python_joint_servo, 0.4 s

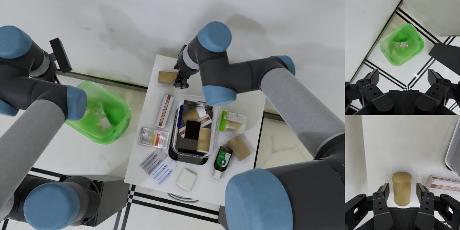R joints -161 -68 114 -138 -72 106, 443 63 56, -6 30 -95, -100 -7 4, 47. L joints -183 -96 138 -132 -90 54, 353 427 85, 0 0 -100, -84 -54 0, 85. Camera 125 27 1003, 19 3 -98, 16 -99 0
right.servo_j([-2.810, -1.187, 1.990, -2.414, -1.265, 1.849])
right.gripper.move(0.047)
left.servo_j([-3.192, -1.674, 2.410, -2.305, -1.575, 0.946])
left.gripper.move(0.085)

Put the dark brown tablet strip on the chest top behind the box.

right.servo_j([-2.760, -1.347, 1.988, -2.293, -1.389, 1.983])
